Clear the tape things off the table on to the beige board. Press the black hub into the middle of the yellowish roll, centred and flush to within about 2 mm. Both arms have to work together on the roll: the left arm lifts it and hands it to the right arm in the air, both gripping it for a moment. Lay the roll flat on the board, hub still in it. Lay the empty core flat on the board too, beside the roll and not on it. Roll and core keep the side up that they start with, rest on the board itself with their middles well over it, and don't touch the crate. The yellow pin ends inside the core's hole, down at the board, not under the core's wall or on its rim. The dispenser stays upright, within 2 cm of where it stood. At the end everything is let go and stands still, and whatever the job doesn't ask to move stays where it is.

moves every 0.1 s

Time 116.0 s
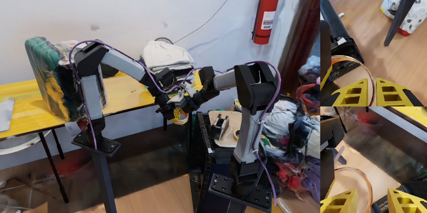C535 R526656468439570536548497588029 L522662449558575468454498411005

R498516502496500499500
R499515503496500499500
R500513503497500499500
R500512502497501499500
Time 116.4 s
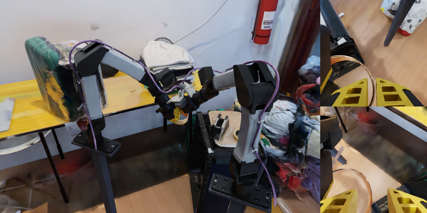C535 R526656469439570536548497588029 L522662449558575468454498411005

R500513501497501499500
R500514500497501499500
R500512500497501499500
R501508501
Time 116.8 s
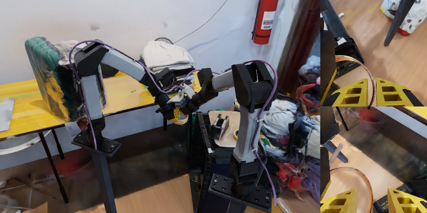C535 R526659468439572534548499588029 L522662449558575468454498411005

R501504501
R501502501
hold
hold
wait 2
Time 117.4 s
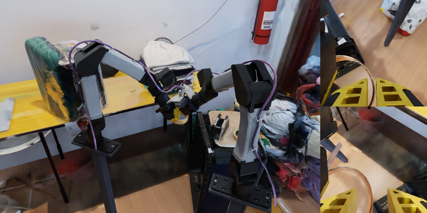C535 R525659469439572534548499588029 L522662449558575468454498411005

hold
hold
R501502499
R501502499
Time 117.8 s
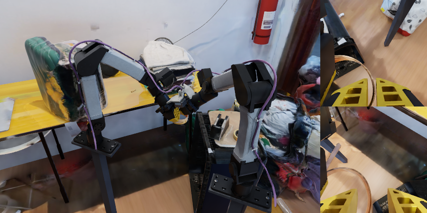C535 R526659469439572534548499588029 L522662449558575468454498411005

R501502499
R501502499499500500472
R500501499500500500472
R501501499500500500489
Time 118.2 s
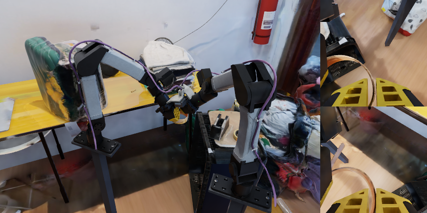C535 R525659468439571534547499588004 L522662450559575469455499411005

R502501500 L500500498
R503501501 L501500498
R502501500
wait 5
L501500499500500500520
L501500499500500500520
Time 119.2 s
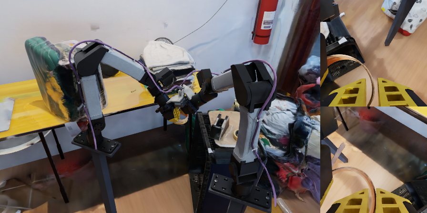C535 R525660468440572534548499588004 L522662450558575469455498411016

L501500499500500500516
R498497501
R498496501
R498496501
R503498498 L494493504
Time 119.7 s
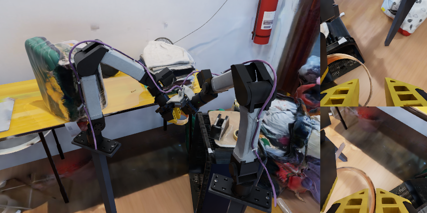C535 R526661468440573534549498587004 L522662450558575469455498411024

R507500496 L487486509
R517503496500501501497 L479486518500496500500
R524504496500501501497 L474488526500492499500
R530502502502503501497 L473496532500488498500
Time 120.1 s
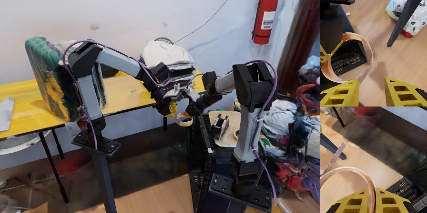C535 R533664469443574536554501584004 L518657456562574473461499408024

R532501507503504502497 L471506533499486500500
R532502509503504502497 L471511534499485500500
R532502510504504502497 L475509536500484498500
R531505510503503501497 L477505538501483496500
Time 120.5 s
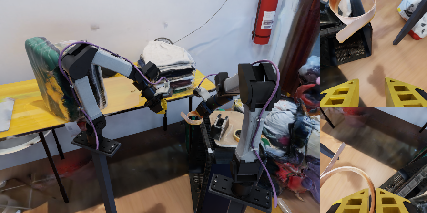C535 R547664473447573543562499578004 L507661466565574483478496402024

R531509509502503501497 L480502540501482495500
R531512509501503501497 L482501541502481495500
R532511510502503501497 L482502541502481495500
R532508512502503501497 L481503541503481495500
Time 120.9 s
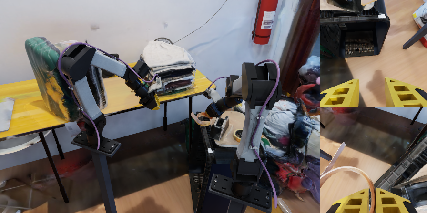C535 R558668475451574546568500573004 L501662476568573494496496400024

R532506513503502501497 L480502543503481495500
R532504516504502501497 L480502544504480495500
R532502518504502501497 L480501544504480495500
R533502519505503501497 L479503544504480496500
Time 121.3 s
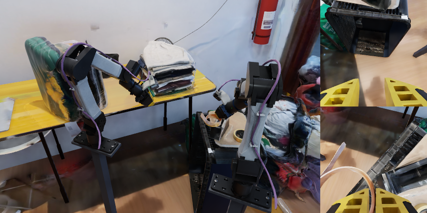C535 R572673478456575550575501566003 L493663489570570510518496402024

R533502518504503501497 L478504546504480496500
R533504517504503501497 L477506547504479497500
R533504518504503501497 L476510546504479498500
R533504519504503501497 L476511546503479499500
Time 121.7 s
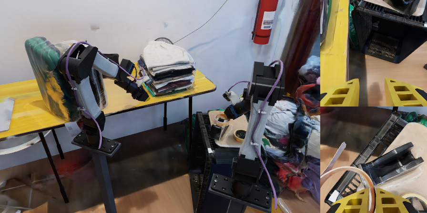C535 R585676482460575553581501559003 L486664501570567525537496407024

R533505519504504501497 L475511547504478499500
R533505520504504500497 L474510549504477499500
R533506519504504500497 L473509549505477500500
R533507520503505500498 L472509549505477500500
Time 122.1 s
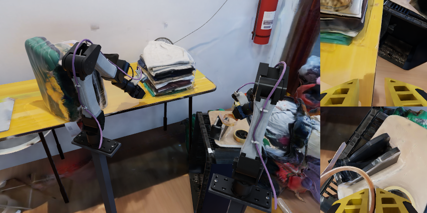C535 R597680487465574557585500552003 L479667513564566539555496417024

R534508521503506500498 L471508550505477500500
R534509522503507500498 L471506552506476500500
R535510522502508501498 L471504554507476499500
R535512523502510501498 L471500557509476499500
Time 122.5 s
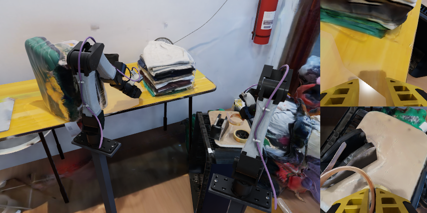C535 R608684492470574561589499545003 L472672523555567550571495429024

R535513524501511500498 L470497560510476499500
R534515526501513500498 L470496559510476500500
R533516528501514500498 L470496558510476500500
R531518530501516500498 L473496550509479501500
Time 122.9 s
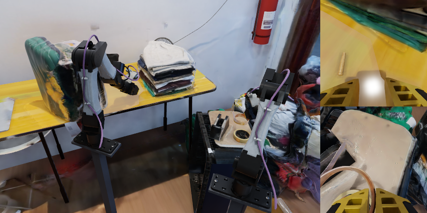C535 R617688498476573564594500535003 L466674534546565560582496442024

R530520531501517500498 L476496542508482501500
R525521534501518499498 L481494532507486501500
R520520534502518499498 L485494524507490501500
R513514528502515499498 L488494520506493501500
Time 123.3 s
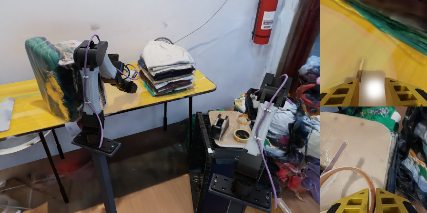C535 R626696506487574566598500519003 L462674540539564566587497452024

R506511527502513499498 L489495518506494502500
R501508527502511499498 L490496517506494502500
R500507526503510498498 L490496516506495502500
R500507522502509498498 L492495514505496501500
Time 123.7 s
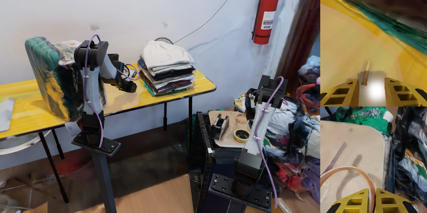C535 R627700512495574567600500507003 L461674543536563569589499454024

R501507519502508499498 L494495510504497501500
R502504516502506499498 L498496506
R501503516502505498498 L500499502
R499503515502505498498
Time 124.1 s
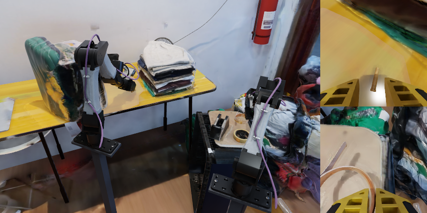C535 R627702514499574567600500501003 L459673545534560572590501457024

R498504517503505498498 L501502498
R496505517502504498498 L501502498
R498503514502503498498 L501501498
R499501512502502498498 L501501498
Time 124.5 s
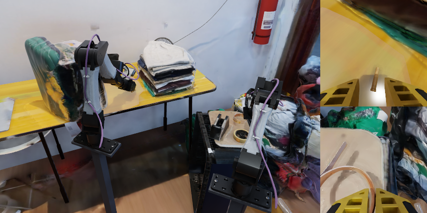C535 R626704516501574567600500498003 L459673545534560572590501457024

R500499510502502498498 L501501498
R500499510503501498498 L501501498
R500499510503501498498 L501501498
R499499510503500498498
